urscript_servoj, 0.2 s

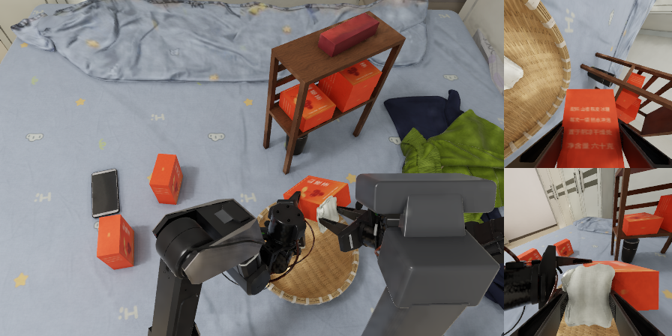R joints 64 95 -44 -29 -27 7, 273 -3 243, 61 54 -57, 58 -80 -15, 42. L joints -51 105 -26 -70 26 -113, 327 51 186, 80 -42 -43, 55 25 80, 49. Camera 0 194 876, 53 -4 -85, -4 -100 2
servoj([1.1193, 1.6520, -0.7728, -0.5043, -0.4737, 0.1257]) # right
rq_move(141) # right
servoj([-0.8886, 1.8364, -0.4621, -1.2137, 0.4527, -1.9674]) # left
rq_move(122) # left

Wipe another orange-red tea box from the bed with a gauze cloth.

servoj([1.1503, 1.6378, -0.7703, -0.4775, -0.4904, 0.1355]) # right
rq_move(255) # right
servoj([-0.8821, 1.8365, -0.4583, -1.2186, 0.4408, -1.9660]) # left
rq_move(238) # left
